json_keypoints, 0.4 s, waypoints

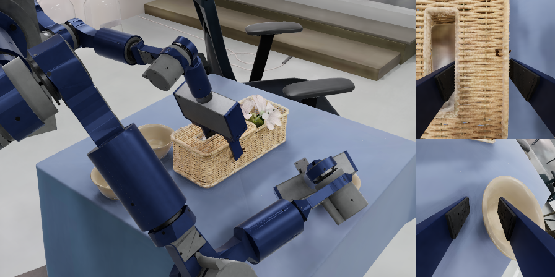R 576 -252 35, 47 56 -68, 88 -26 40, 43. L 470 -70 76, 39 11 -91, 29 -96 0, 67. Camera -56 -904 715, 42 74 -53, 87 -50 0
{"right": {"points": [519.4, -318.5, 117.3, 548.7, -243.8, 22.7, 603.7, -259.8, 47.9]}, "left": {"points": [423.1, -83.9, 185.3, 482.1, -111.6, 75.6, 457.1, -28.8, 75.4]}}

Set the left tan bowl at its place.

{"right": {"points": [503.7, -320.7, 152.2, 533.3, -245.9, 57.9, 588.0, -261.6, 83.1]}, "left": {"points": [416.8, -64.0, 256.6, 473.8, -93.2, 146.4, 448.8, -11.2, 145.1]}}
